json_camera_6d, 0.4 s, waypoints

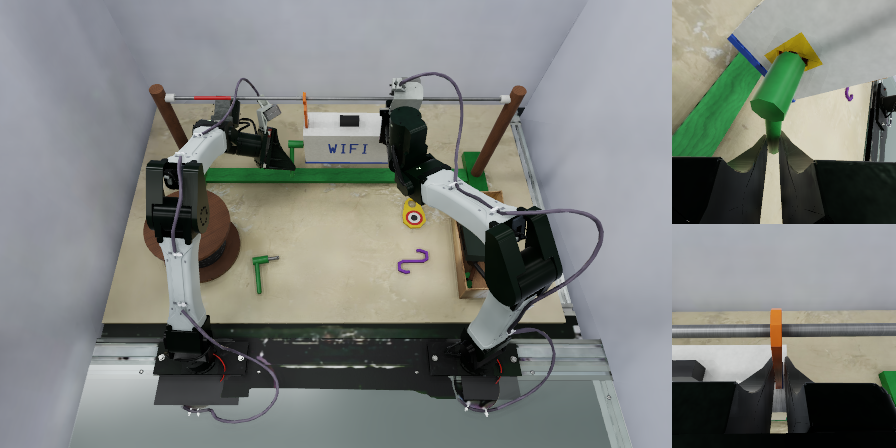R 132 -251 946, 1 -80 60, 100 1 0, 6. L -118 -152 1058, 91 8 40, 36 30 -88, 11. Camera 957, 1 -48 -88
{"right": {"position": [0.132, -0.251, 0.946], "rotation": [0.007, -0.601, -0.799, 1.000, 0.008, 0.002], "gripper": 0.006}, "left": {"position": [-0.118, -0.152, 1.058], "rotation": [0.189, -0.950, -0.248, 0.362, 0.302, -0.882], "gripper": 0.011}}

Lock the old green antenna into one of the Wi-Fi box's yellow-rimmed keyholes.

{"right": {"position": [0.132, -0.251, 0.946], "rotation": [0.007, -0.600, -0.800, 1.000, 0.008, 0.003], "gripper": 0.000}, "left": {"position": [-0.115, -0.152, 1.060], "rotation": [0.189, -0.947, -0.259, 0.362, 0.313, -0.878], "gripper": 0.000}}
